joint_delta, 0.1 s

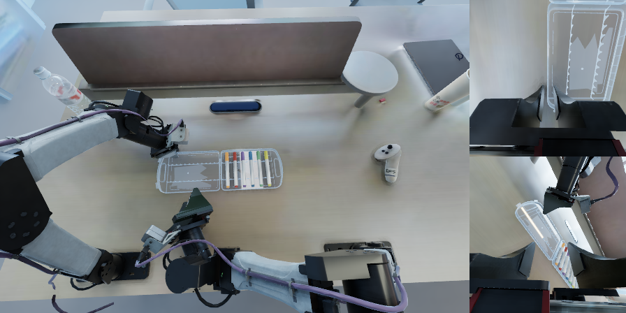R joints 89 129 74 37 61 -34, 170 135 81, 89 44 -15, 39 -53 76, 74. L joints -13 112 73 -42 36 73, 345 204 20, -1 -60 -80, -100 -1 2, 21. Camera 89 11 625, 36 -2 -93, -4 -100 0

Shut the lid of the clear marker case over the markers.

R500500500500500500499 L498516497517490505494
